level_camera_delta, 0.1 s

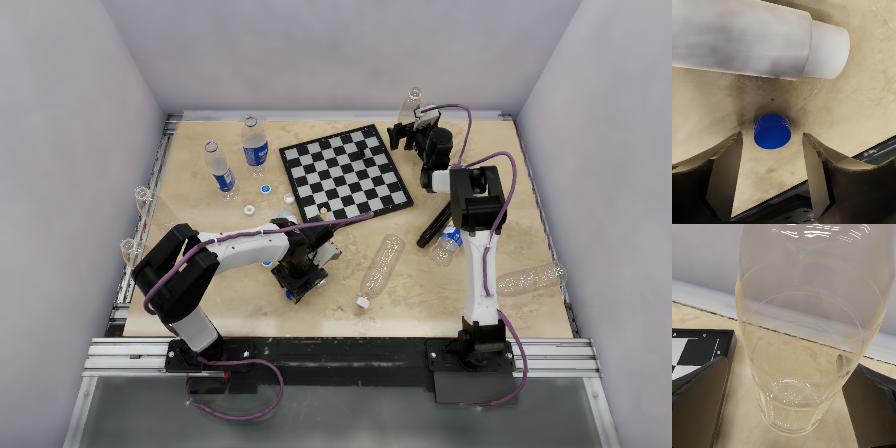R 198 894 817, -36 3 93, 93 -1 36, 88. L -118 946 319, 5 100 -2, 66 -5 -75, 51. Camera 968, -1 88 47, 100 1 0

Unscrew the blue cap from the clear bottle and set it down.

R510496483501499502501 L495503500500500507503
